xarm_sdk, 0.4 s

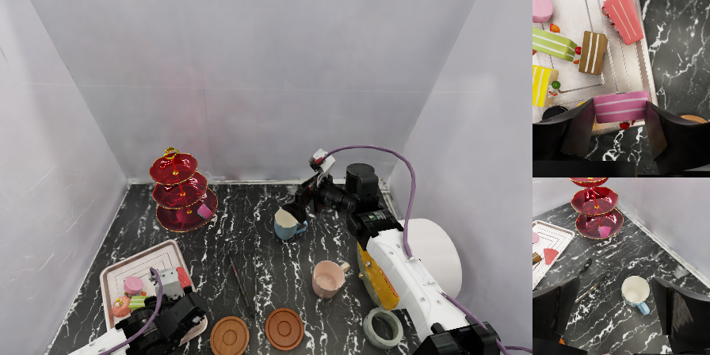R 424 -114 311, 60 77 -22, 79 -62 -1, 94. L 194 211 76, 67 23 -71, 32 -95 0, 58. Camera -52 -33 857, 70 0 -71, 0 -100 0
right.set_servo_cartesian([423.6, -113.9, 310.9, -178.2, -77.3, 50.2])
right.set_gripper_position(843)
left.set_servo_cartesian([194.4, 210.5, 75.7, -179.9, -45.0, 18.7])
left.set_gripper_position(524)

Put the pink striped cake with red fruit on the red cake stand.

right.set_servo_cartesian([423.5, -114.0, 310.8, -178.1, -77.3, 50.1])
right.set_gripper_position(846)
left.set_servo_cartesian([265.1, 201.2, 114.9, -183.2, -56.8, 23.1])
left.set_gripper_position(158)
